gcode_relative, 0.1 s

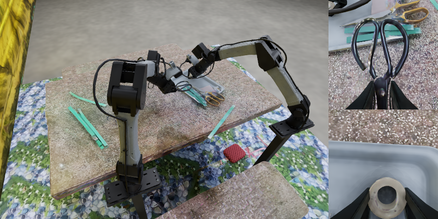R 526 -115 21, 51 21 -83, 37 -93 0, 41. L 345 89 118, 8 -69 -72, -99 -12 1, 20. Camera -291 385 715, 64 -25 -73, -36 -93 0

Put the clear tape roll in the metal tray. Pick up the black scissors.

T1 G91 G1 X0.0 Y0.0 Z0.0 A0.0 B0.0 C0.0 S55.8
T2 G91 G1 X0.0 Y0.0 Z0.0 A0.0 B0.0 C0.0 S3.8
